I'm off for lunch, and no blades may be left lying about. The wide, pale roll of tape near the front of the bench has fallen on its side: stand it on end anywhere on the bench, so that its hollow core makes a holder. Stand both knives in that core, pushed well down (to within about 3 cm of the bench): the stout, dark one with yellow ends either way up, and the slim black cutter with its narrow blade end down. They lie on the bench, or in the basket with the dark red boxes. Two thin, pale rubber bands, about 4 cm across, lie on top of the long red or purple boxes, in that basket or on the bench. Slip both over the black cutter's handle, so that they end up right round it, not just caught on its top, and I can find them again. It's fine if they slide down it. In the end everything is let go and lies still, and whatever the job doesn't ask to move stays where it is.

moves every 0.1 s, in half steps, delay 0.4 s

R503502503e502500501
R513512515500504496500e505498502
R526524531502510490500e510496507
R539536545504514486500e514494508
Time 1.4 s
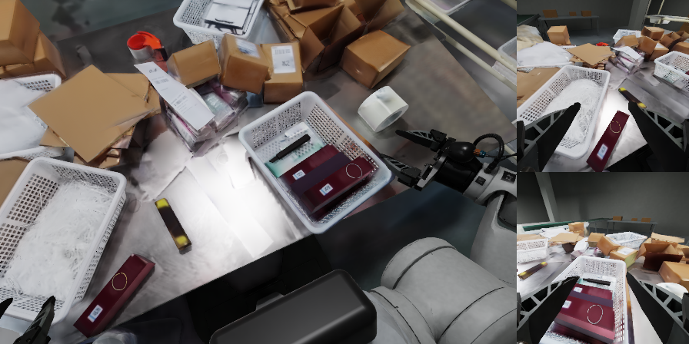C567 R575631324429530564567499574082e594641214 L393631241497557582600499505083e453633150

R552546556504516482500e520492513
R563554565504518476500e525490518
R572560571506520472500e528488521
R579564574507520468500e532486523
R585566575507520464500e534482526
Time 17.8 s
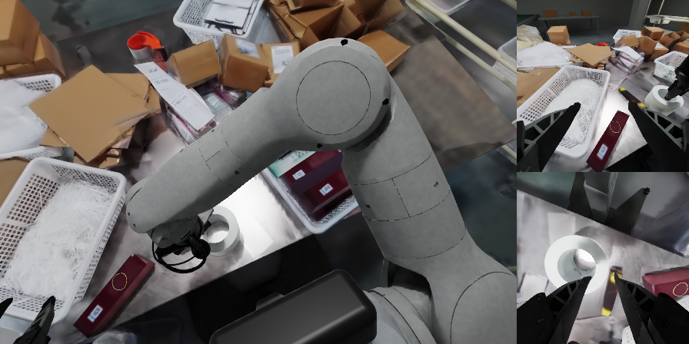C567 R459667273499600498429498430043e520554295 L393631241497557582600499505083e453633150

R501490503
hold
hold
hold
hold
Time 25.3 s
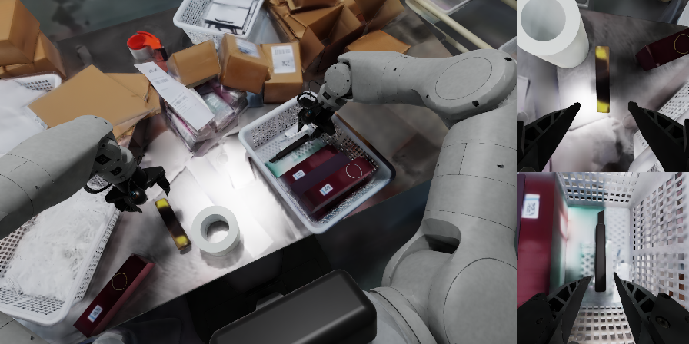C567 R536688362472596492441489580043e580575310 L427674298512598483417500444083e417562248

L500524500500500500475
L501532498500500500486
L500532500
L502532501
L502532501
L503532499
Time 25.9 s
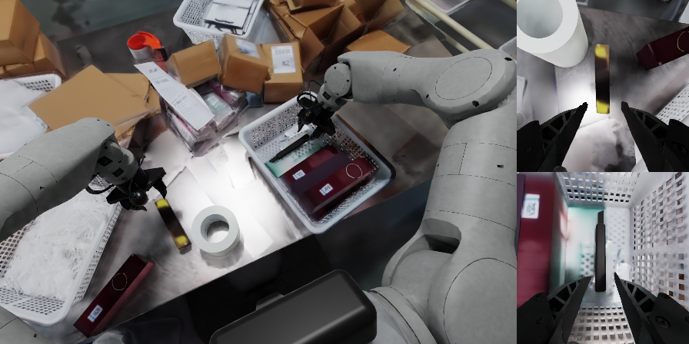C567 R536688362472596492441489580043e580575310 L426677298512598482417500444059e417564248

L500530500
L500520500
L503520499
L504524500e511506514
L503530497e514508517
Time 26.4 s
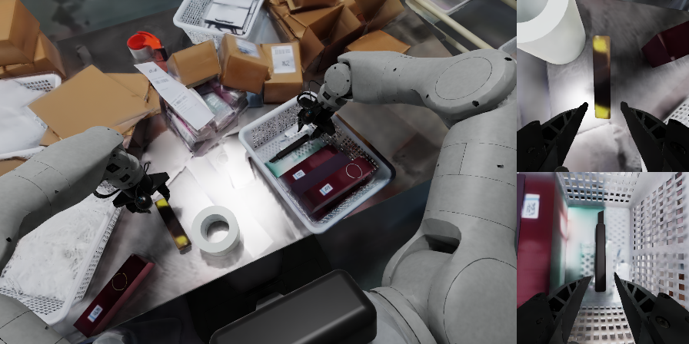C567 R536688362472596492441489580043e580575310 L426685298512598482417500444058e417569250

L499530497
L499532497
L502532496
L504532495
L503532497e515512515
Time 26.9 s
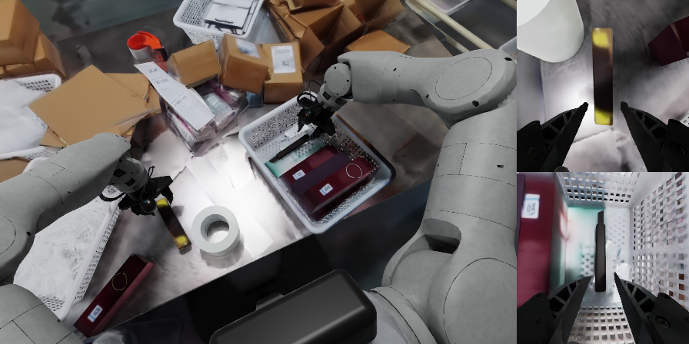C567 R536688362472596492441489580043e580575310 L427691298512598483417500444058e418571253

L503520499e517502516
L499510497
L500504500
L499502502502498501460
L499502502500498500460
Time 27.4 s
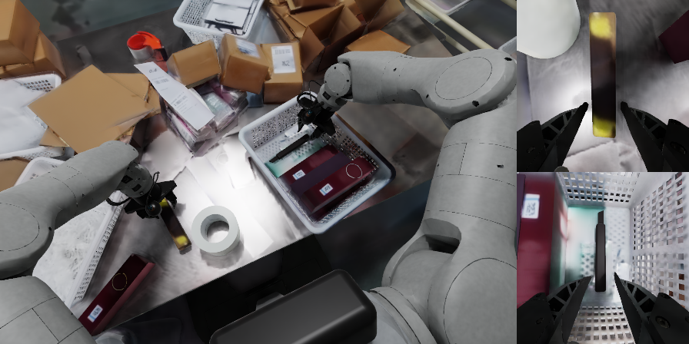C567 R536688362472596492441489580043e580575310 L427698297512598483417500444058e420575255

L501502498500500500460
L498500499500500500464
L501500498500500500464
L500500500500500500464
L500488500
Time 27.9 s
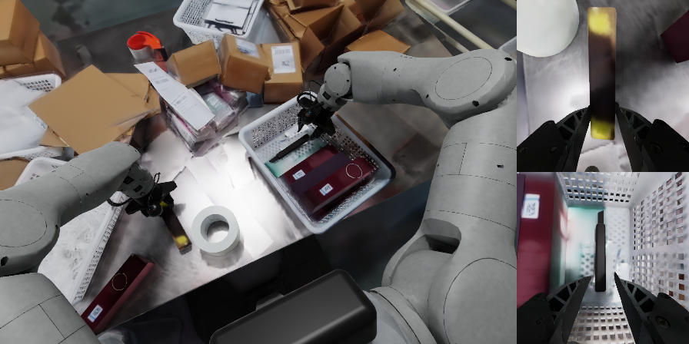C567 R536688362472596492441489580043e580575310 L427699298512598483417500444036e421575256

L500476500
L499468502e511468500
L499468502e513466501
L497466503
L498466504
L499466502
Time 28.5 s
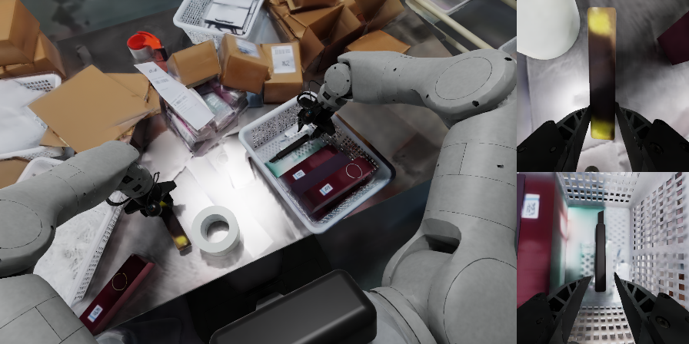C567 R536688362472596492441489580043e580575310 L427696297512598483417500444036e421573256

L499468502
L499478502
L499476502
L500472500
L498466504
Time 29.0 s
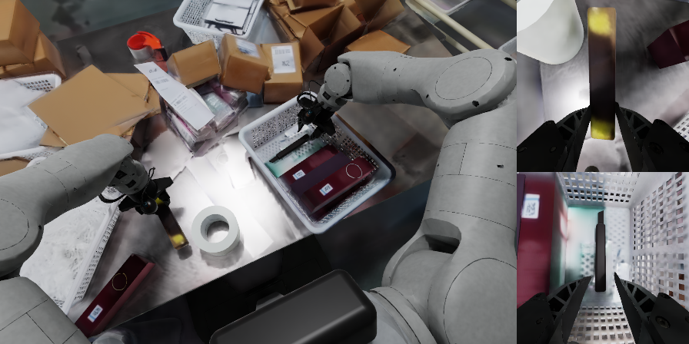C567 R536688362472596492441489580043e580575310 L427689297512598483417500444036e422567255

L498468504
L499468502
L499478502
L497488501
L498496499
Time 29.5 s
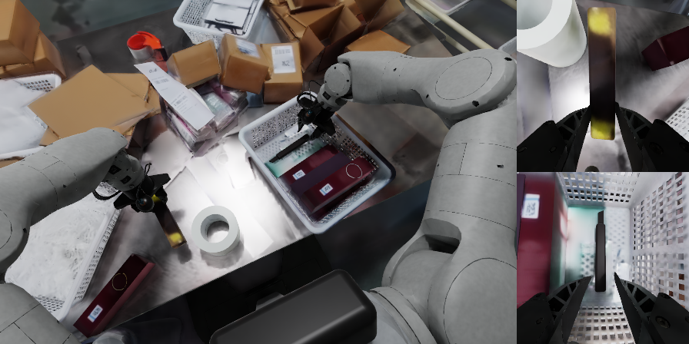C567 R536688362472596492441489580043e580575310 L427683297512598483417500444036e422563253

hold
hold
hold
L497496501e499498497
L491492505506502501490e494490489
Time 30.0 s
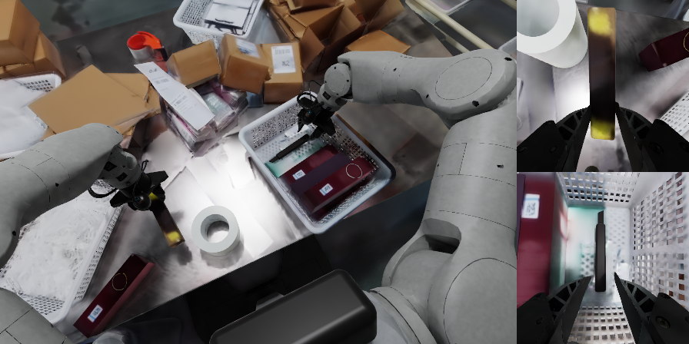C567 R536688362472596492441489580043e580575310 L427679297512598483417500444036e423560252

L483484510514506502490e488478477
L478474510522508501490e483468464
L479466513526512500490e479464454
L485458513529516498490e478462445
L499452513531520494490e479462438
L509448510534524493490e479462434
L525444509534528491490e480466430
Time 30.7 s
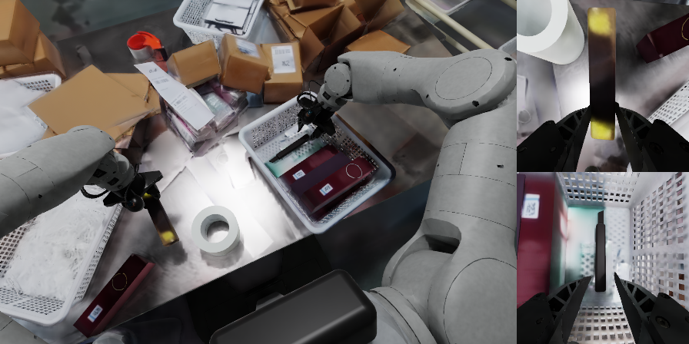C567 R536688362472596492441489580043e580575310 L424677299511599491415504448036e421556248

L540442502533530488490e480472430
L550444500530532487490e483478434
L553448495527530488490e486484442
L549456493523526488490e489488449
L542466490517520490490e493492462
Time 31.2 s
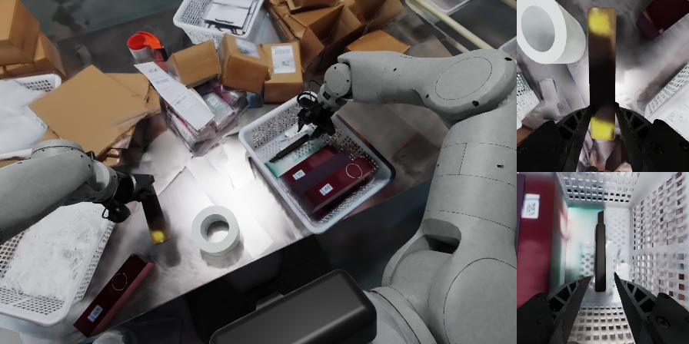C567 R536688362472596492441489580043e580575310 L425666301516597516407520470036e415547233

L526478496511512494490e495496476
L512490499503506497490e498498490
L502496501
hold
hold
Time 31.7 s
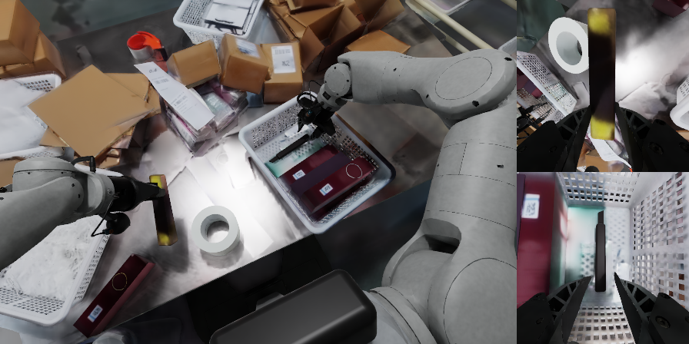C567 R536688362472596492441489580043e580575310 L438654299533589531406534501036e412544219

hold
L499498502503500499490e498500495
L497494503507502499490e491506485
L496490505513504495490e482514470
L497484503519506491490e475522456
L498480499525508489490e470532443
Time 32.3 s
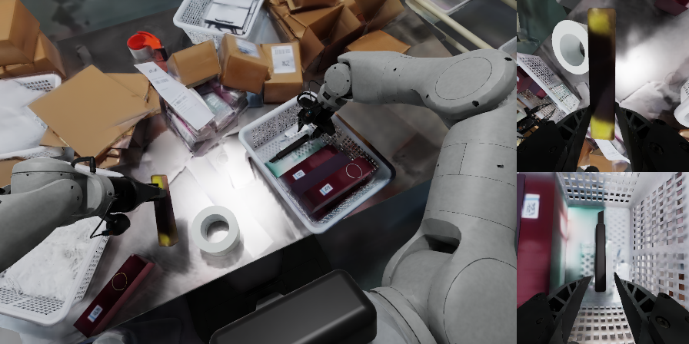C567 R536688362472596492441489580043e580575310 L439653299534589531406535503036e412543218

L503476499529510489490e467542431
L508472497532512486490e466554424
L518468493538516484490e469564421
L527468488540518485490e473576418
L538466484541520485490e479586419
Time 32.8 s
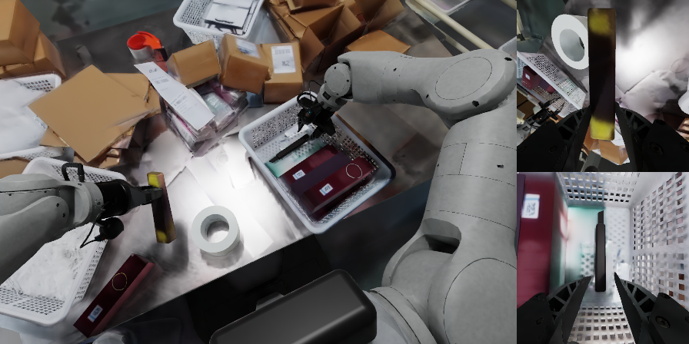C567 R536688362472596492441489580043e580575310 L438650300540583540408538513036e407548210

L546462481544524484490e486594422
L554462476546526485490e494600430
L560464474545526487490e501602437
L565464472543526491490e510602448
L565468472543526492490e516600454
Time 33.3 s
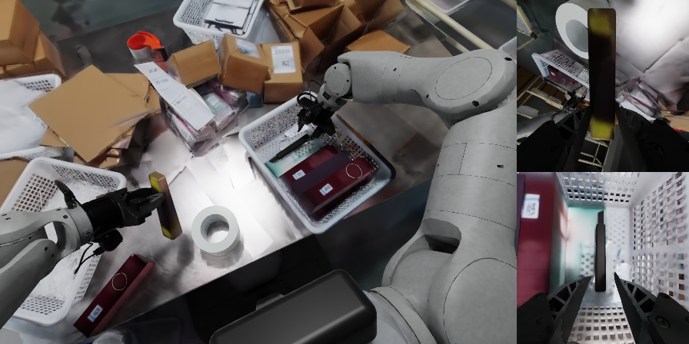C567 R536688362472596492441489580043e580575310 L443643297556561556417538540036e400565191

L563480466537522495490e521594463
L561496461529522498490e526606466
L559474476536522498490e532622468
L549462493534516497490e525588487
L532476492522510501490e516546494
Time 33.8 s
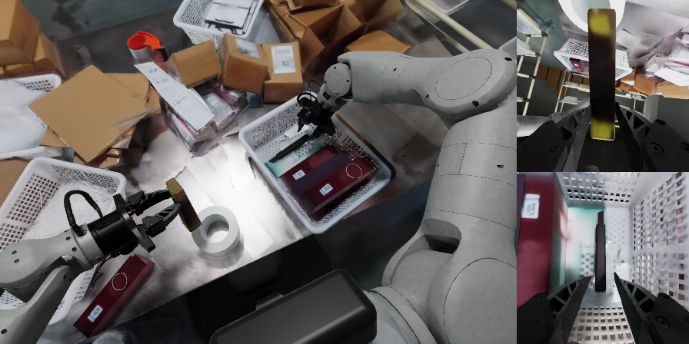C567 R536688362472596492441489580043e580575310 L459634290575531558435519574036e401589177

L520488494512506499490e510526498
L510494498507504499490e504512500
L504498500
hold
hold
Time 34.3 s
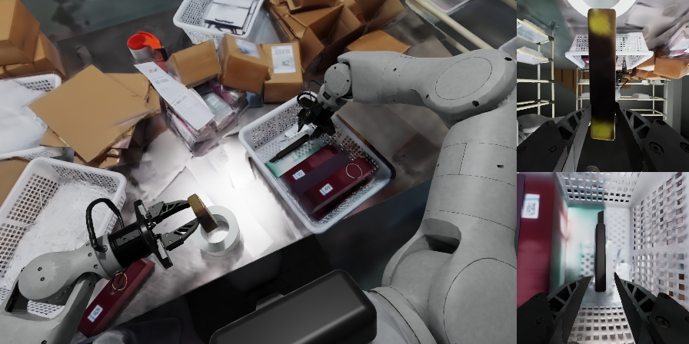C567 R536688362472596492441489580043e580575310 L470631284583519552446502584036e406606172

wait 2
L501510498
L499524497497502501490
L498530499
L497528501
L498526499499502502490
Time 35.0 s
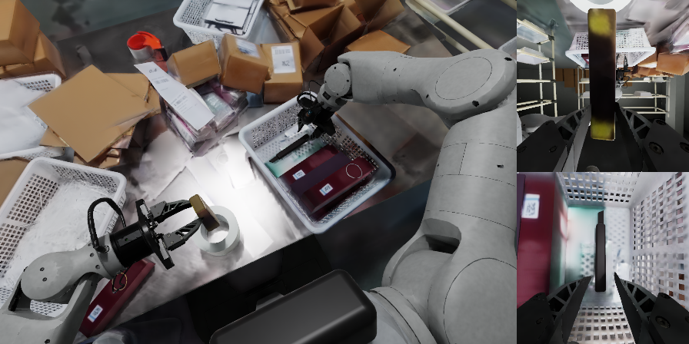C567 R536688362472596492441489580043e580575310 L471631284584518551448500585036e406608172

L498528499
L497528501499502502490
L499528502
L499514502
L500516500
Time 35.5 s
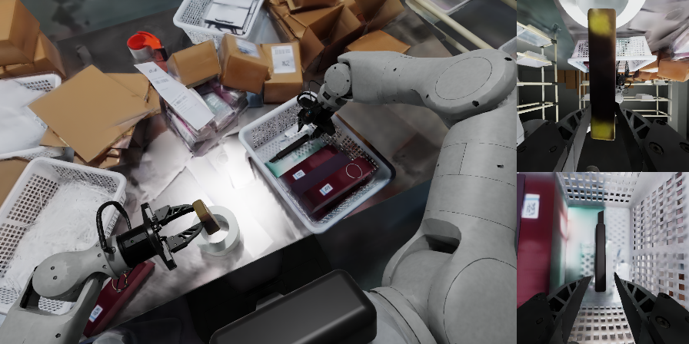C567 R536688362472596492441489580043e580575310 L470638283584520550449501586036e407611173

L498524499
L498530499
L497528501498502499490
L497528501
L497520503
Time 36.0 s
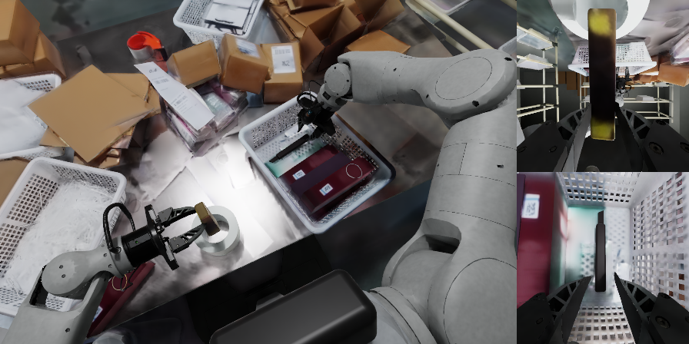C567 R536688362472596492441489580043e580575310 L470644283585521549450501586036e408614174

L497520501
L496524498499500497490
L496528500
L496530500
L496528500
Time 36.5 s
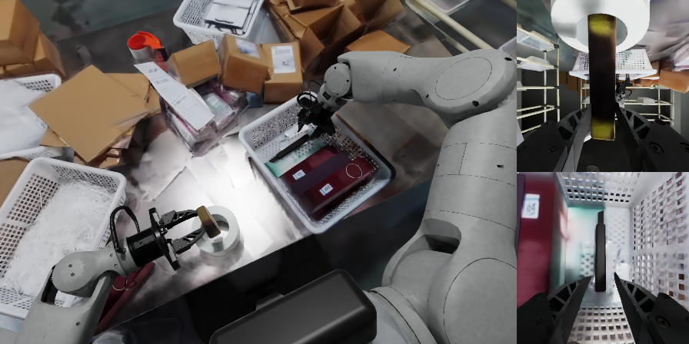C567 R536688362472596492441489580043e580575310 L469651283585521548451502587036e410618175

L494528499499498497490
L494528499
L498520499
L500520500
L497524501
